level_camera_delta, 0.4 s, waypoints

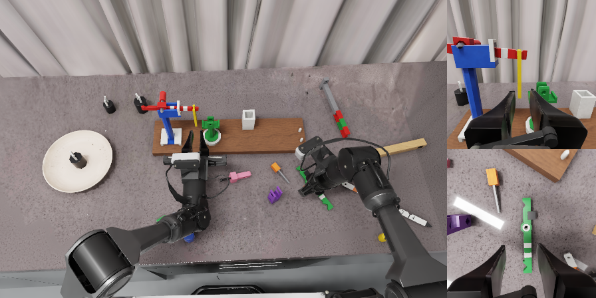R 242 777 300, -9 98 19, 85 -3 53, 38. L -73 733 408, -1 1 100, 100 1 1, 18. Camera 852, 0 89 45, 100 0 0

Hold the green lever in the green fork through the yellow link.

R514514499496500493499 L498496500502499501501
